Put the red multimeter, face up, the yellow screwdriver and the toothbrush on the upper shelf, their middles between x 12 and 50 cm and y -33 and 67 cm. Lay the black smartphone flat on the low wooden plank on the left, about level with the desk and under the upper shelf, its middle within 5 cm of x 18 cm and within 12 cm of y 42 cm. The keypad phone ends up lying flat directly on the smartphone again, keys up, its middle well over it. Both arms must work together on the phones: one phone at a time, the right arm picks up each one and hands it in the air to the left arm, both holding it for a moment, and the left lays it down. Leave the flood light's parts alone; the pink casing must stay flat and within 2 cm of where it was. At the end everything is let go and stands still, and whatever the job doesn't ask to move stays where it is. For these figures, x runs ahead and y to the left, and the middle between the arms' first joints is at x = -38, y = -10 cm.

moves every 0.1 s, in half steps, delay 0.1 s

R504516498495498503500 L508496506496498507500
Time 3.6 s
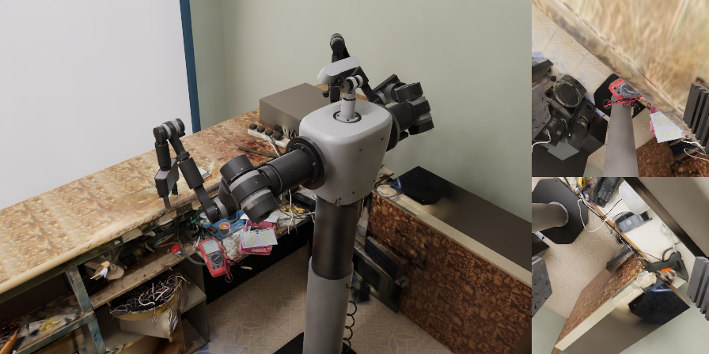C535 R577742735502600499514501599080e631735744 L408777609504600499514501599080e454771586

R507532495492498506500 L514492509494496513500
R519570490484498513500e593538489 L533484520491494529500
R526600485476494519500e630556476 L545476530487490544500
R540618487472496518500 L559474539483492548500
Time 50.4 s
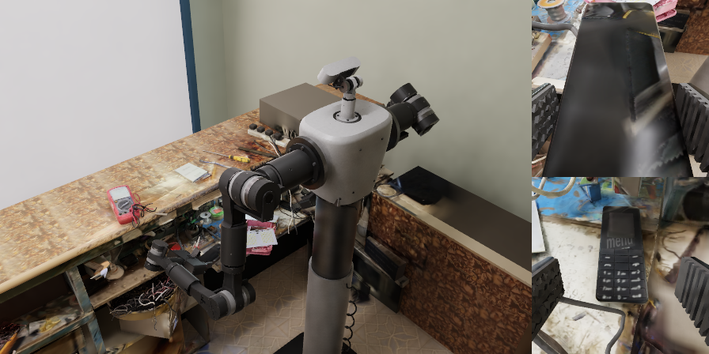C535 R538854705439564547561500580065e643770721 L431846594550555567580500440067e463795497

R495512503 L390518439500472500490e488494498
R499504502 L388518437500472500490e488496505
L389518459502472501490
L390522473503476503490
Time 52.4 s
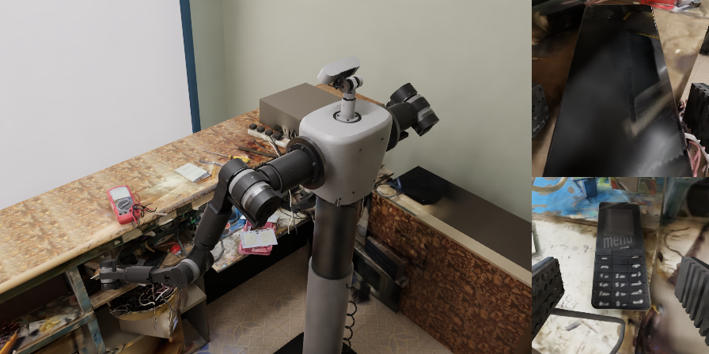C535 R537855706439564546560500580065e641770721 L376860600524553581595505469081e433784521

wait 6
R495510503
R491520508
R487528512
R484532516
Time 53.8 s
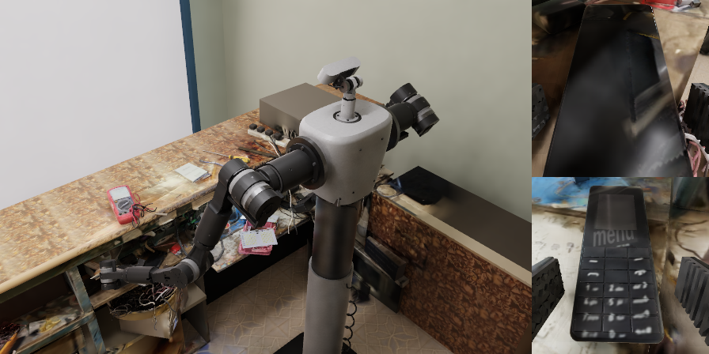C535 R533863709439564546561500580065e638772719 L376860600524553581595505469081e433784521

R497504500500500500460
R500502500500500500460
R500500500500500500460
R500500500500500500460
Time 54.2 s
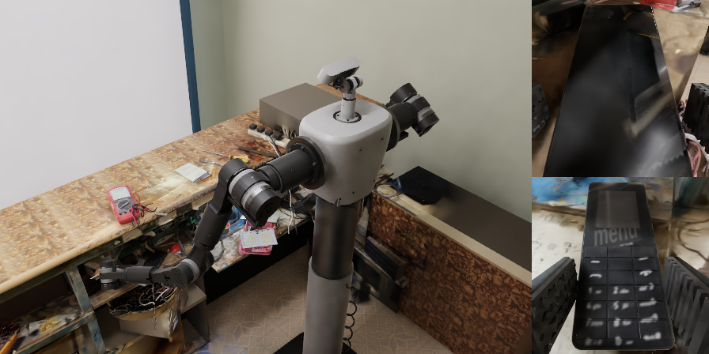C535 R533864709439564546561500580048e637772718 L376860600524553581595505469081e433784521

R500500500500500500460
R500500500500500500460
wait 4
R502494501 L500494497
R503490503 L499488492
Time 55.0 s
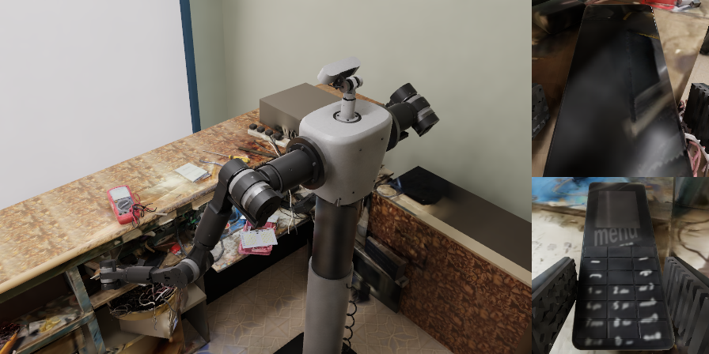C535 R533864709439564546561500580048e637772719 L375860601524553581595505469081e433784521

R510480498 L501476480
R519472495 L502468470
R534468484500498500490 L516466453
R546464473501494498490 L528468442
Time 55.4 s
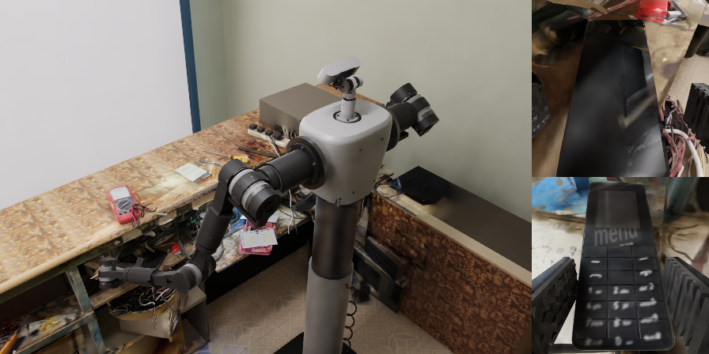C535 R535860708439564546561500579048e640771720 L376854596524553581595505469081e437786515

R560464459501488498490 L548474433
R570464451501482498490 L561476431498502499500
R575466448501480496490 L589484447495510496500
R573466447501480496490 L608488465494514495500e578524469
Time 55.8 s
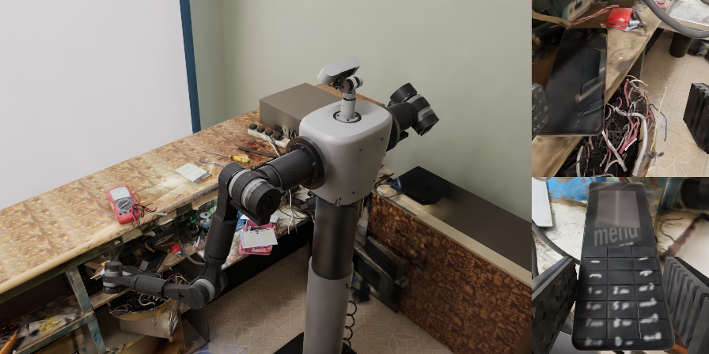C535 R547852699435564541552499585048e648766724 L386847584526553581594504467081e449791504

R545470425504472495490 L620490491497518495500e578524488
R520474405507464495490 L621490515498520496500
R473476399503456497490 L620490541498522499500
R438480403500452497490 L619488558500524500500
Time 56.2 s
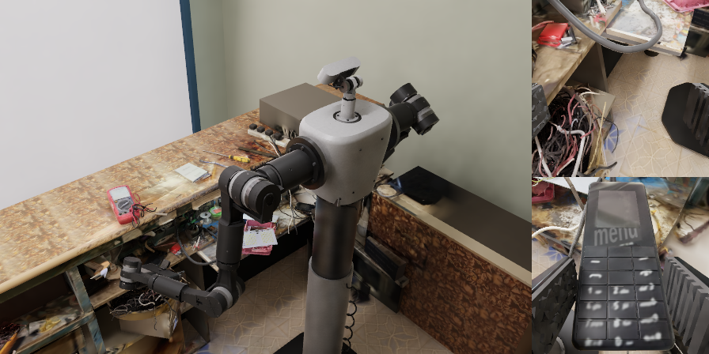C535 R555846682430566527531494595048e651763727 L410844584538555575589501455081e462795500

R413476414500450500490 L618486565500526500500
R406478416498450499490e380464525 L615486565500526500500
R403480426500450500490e374452525 L614486567500524500500e545518549
R399480431499448504490 L614486567500524500500e547518556
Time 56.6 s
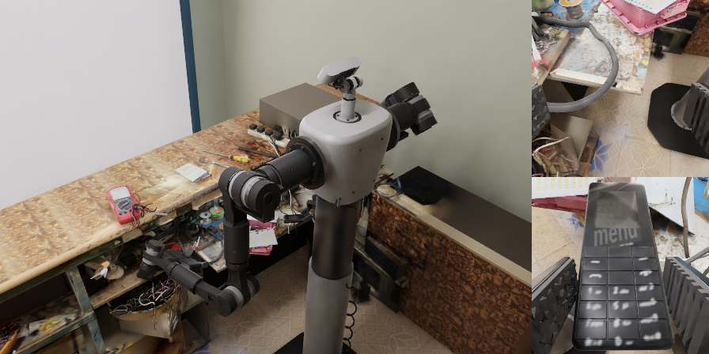C535 R539843663427568499494496600048e632757731 L434842596550556566579500439081e471798505

R406486444496448505490 L614482572501524498500
R411492457493448505490 L614482570501526498500
R433494477496464505490 L612482568501524498500
R455496488499478504490e449470496 L610484569500522500500
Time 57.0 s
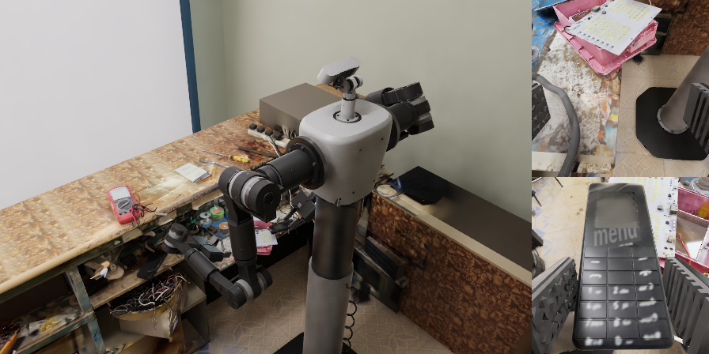C535 R521841651431565469459500591048e610745734 L457839610562556555567500426081e479800515

R481498492500488503490e480490496 L608484570502520501500e542506559
R493500502 L605484570502518501500e540504558
L604484572500516500494
L598486570500514500494
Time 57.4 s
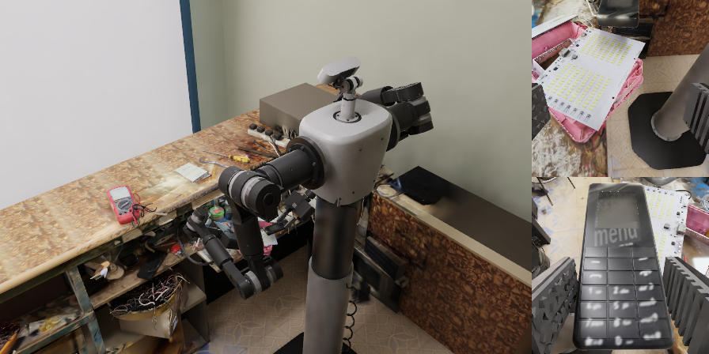C535 R517841649433564463452500588048e605742733 L479837623568557546556500417079e486801525

L594486569502512501494
L589488565500510503495e504500532
L567490548500508500500e483500514
L541496526499508502500
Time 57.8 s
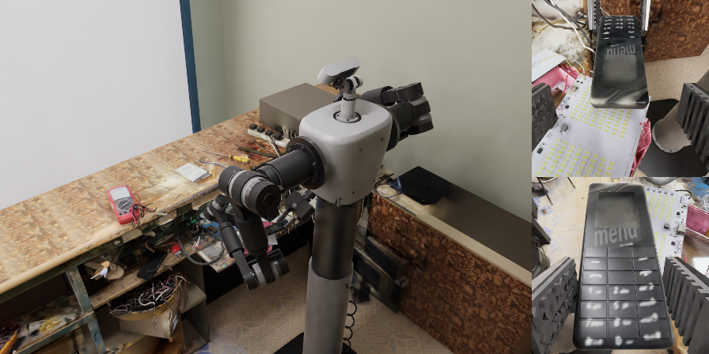C535 R517841649433564463452500588048e605742733 L500834638571558540548500413072e489801534

L517500511
L505498504e493500496
Le491502492
hold
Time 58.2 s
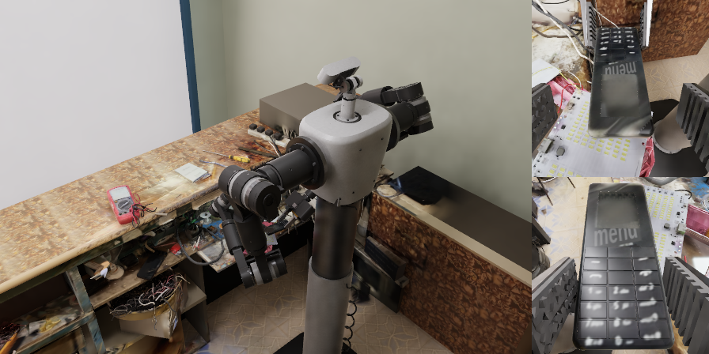C535 R517841649433564463452500588048e605742733 L501834639571559539548500412072e488801535

hold
hold
L509508502500496500500
L515516504500494500500
L522520505498496499500e494502482
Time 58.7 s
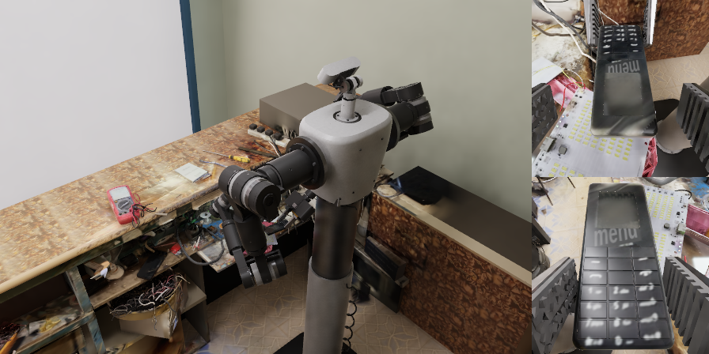C535 R517841649433564463452500588048e605742733 L501835640570559540549501413072e487801534

L525522508498496499500e483502483
L520524504
L519520505
L512512507
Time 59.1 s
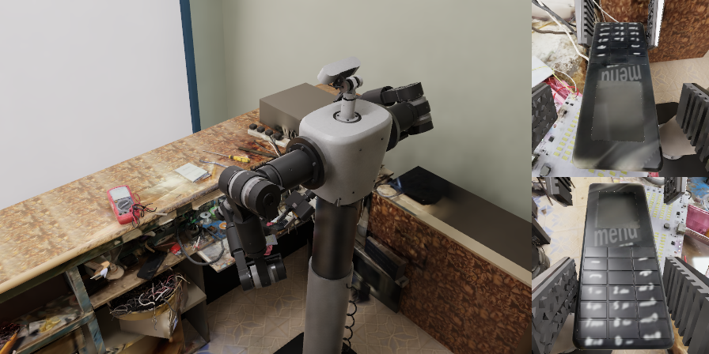C535 R517841649433564463452500588048e605742733 L506839642569559541551500414072e487802532

L509506505e472500492
L506504502500500500460e471500491
L498506496499502502460
L498502499500500500460
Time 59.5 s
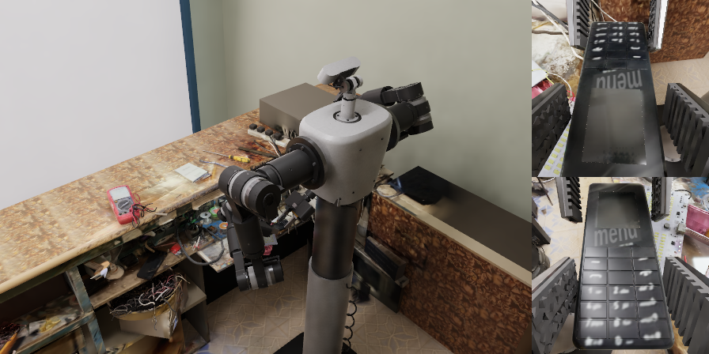C535 R517841649433564463452500588048e605742733 L508840643570559542552499414052e485802531

L498500499500500500460
L500500497500500500460
L500500500500500500460
hold
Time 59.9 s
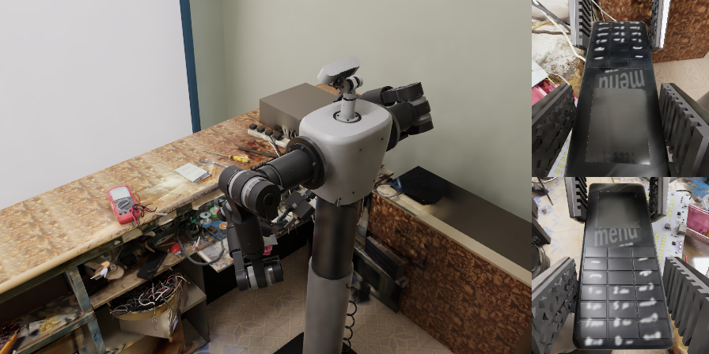C535 R517841649433564463452500588048e605742733 L508840643570559541551499414048e484802531

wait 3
R500500500500500500519
R500500500500500500519
R500500500500500500513
hold
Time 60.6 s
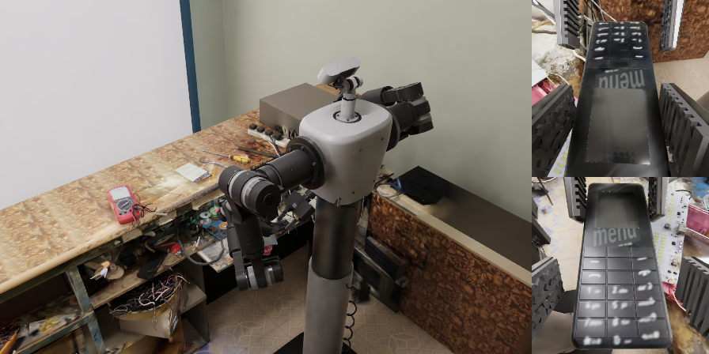C535 R517841649433564463452500588066e605742733 L508840643570559541551499414048e484802531

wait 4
R509494505 L492500494
R518490510 L483500489
R538484524 L464502475
R554478532 L447502463e460498467
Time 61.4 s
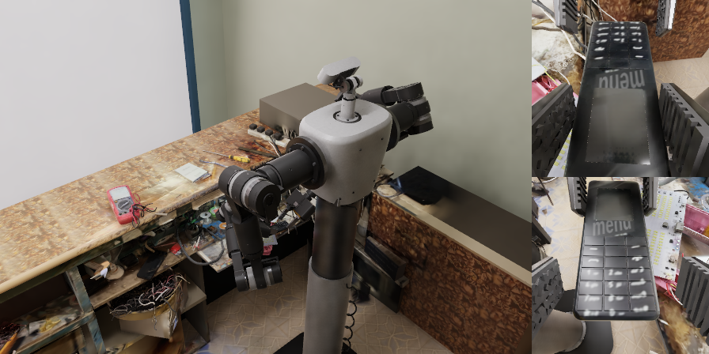C535 R520839650433564463452500588066e608740735 L506841641570559541551499414048e482802529

R566484537500502500510 L426504451500496500490e456498453
R570490538500502500510 L413506442500494500490
R557498532500502500507 L401506435500490500490
R540502521 L395508430502488501490
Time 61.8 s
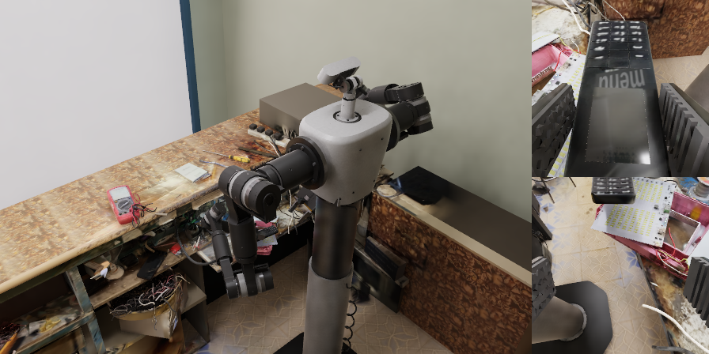C535 R532836657432564464452499588077e620737740 L490841631569557543554499416048e475801520

R521502510 L392510427502486501490
R507500504 L393508425500486500490
L393510425500486500490e482488450
L392510427500486500490e485488459
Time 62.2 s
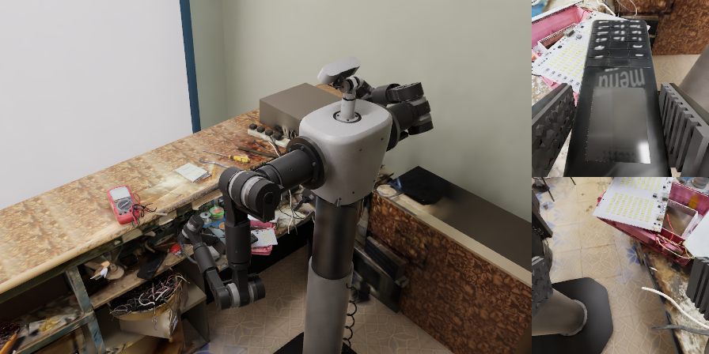C535 R536837659432564464453499588079e625737742 L469842616565556551561501421048e468799508

L392510433500482497490
L392512433500480500490
L389516433500476500490
L389518433500474500490
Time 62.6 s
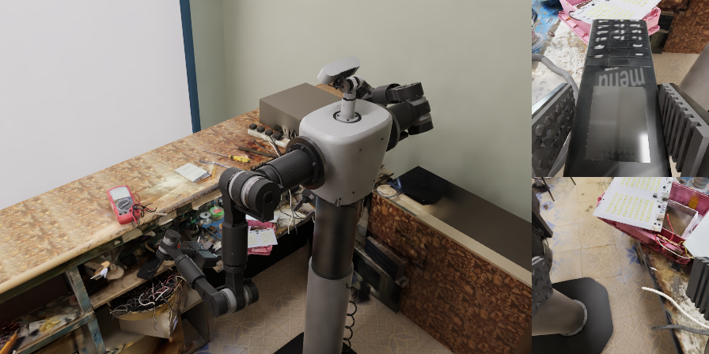C535 R536837659432564464453499588079e626737742 L447844603559555559571501430048e465796500

L388518434500472500490e496492483
L388518437500472500490e494494492
L390518441500470500490
L388518440500470500490
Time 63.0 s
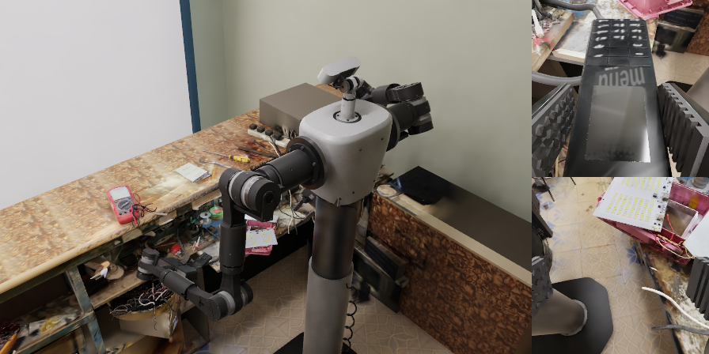C535 R536837659432564464453499588079e626737742 L424848589546555570584500445048e463794495

L390516454500474500490
L390514470502478501490
L392512504505482504490e450494544
L396510527503486505490e444494560
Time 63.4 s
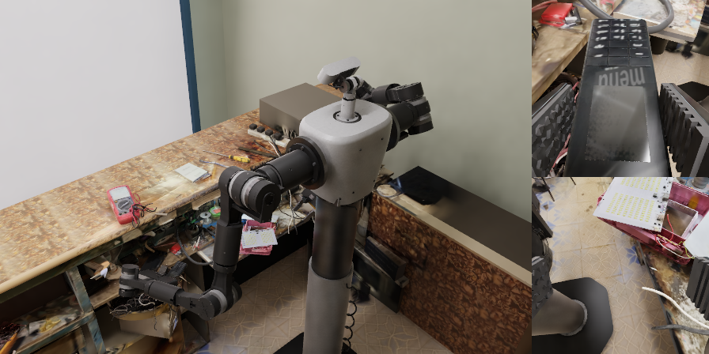C535 R536837659432564464453499588079e626737742 L401852581532554577592501461048e456792496

L415502549505492504490
L431502554505494504490
L447502557
L461500559
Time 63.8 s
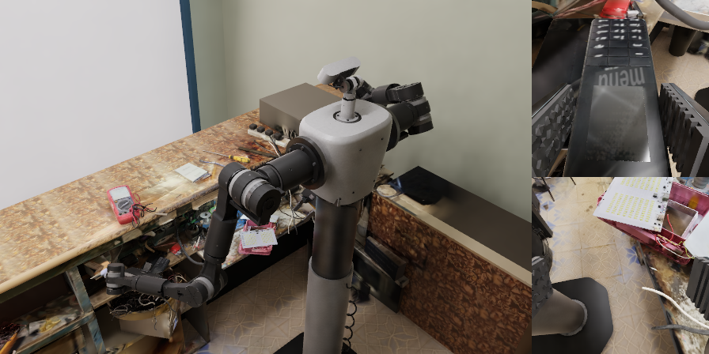C535 R536837659432564464453499588079e626737742 L385854590525553581594505467048e445790507

L467500558
L466500555
L475504539
L484508526
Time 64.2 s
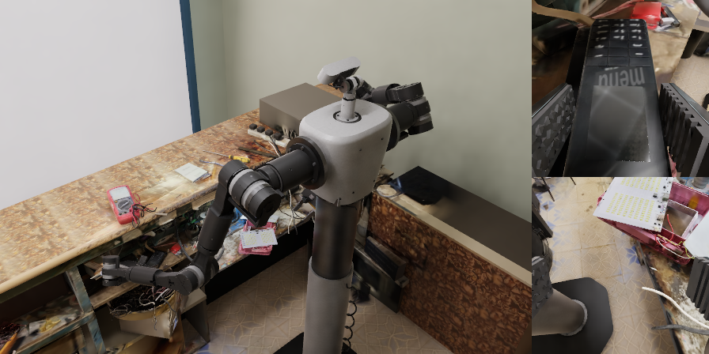C535 R536837659432564464453499588079e626737742 L378855601525553581594505467048e437787517

L491508514
Re508506499 L495506506
Re508506499 L497504503500500500519
L499500502500500500519
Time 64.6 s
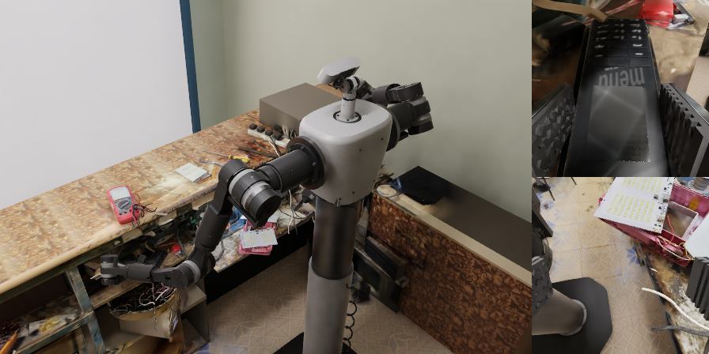C535 R536836659432564464452499588079e626737741 L377857603525553581594505467050e434785520

L500498500500500500513
hold
hold
hold
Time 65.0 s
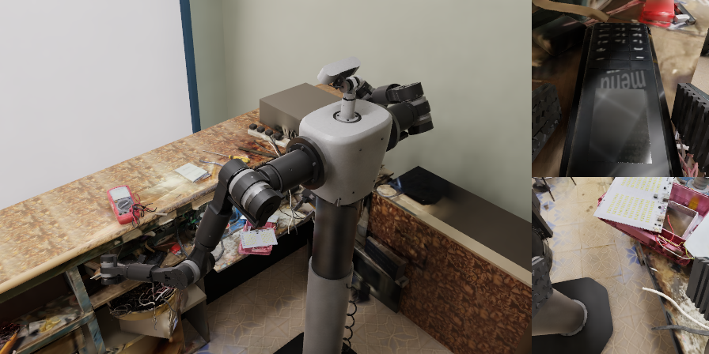C535 R536836659432564464452499588079e626737741 L376857603525553581594505467066e434785520

hold
hold
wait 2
L500496497
L498490493
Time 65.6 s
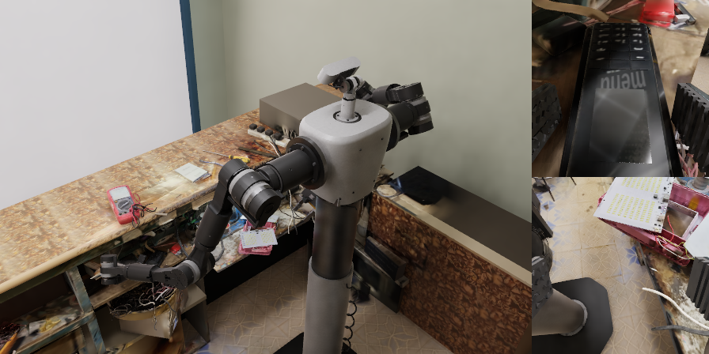C535 R536836659432564464452499588079e627737741 L376856603525553581594505467066e434785520

L500478482
L502468473
L512468458499500502505
L523470448500500500505
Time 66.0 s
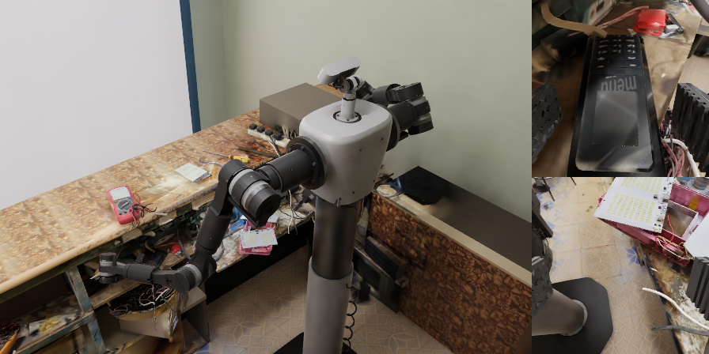C535 R536836659432564464452499588079e627737741 L377850598525553581594505467069e437786514

L536474439500502500509
L543476434499500502507
L535486449
L524494465e528510482
